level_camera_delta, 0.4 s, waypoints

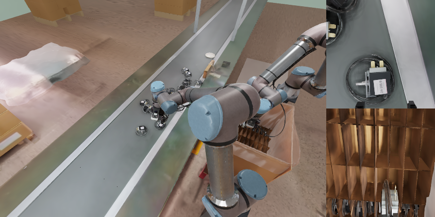R 586 919 669, 19 93 32, -87 1 49, 8. L -38 862 647, 0 100 0, 69 0 -72, 49. Camera 958, -1 75 66, 100 2 0

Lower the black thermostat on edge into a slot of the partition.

R529577529500499500493 L500500500500500500499
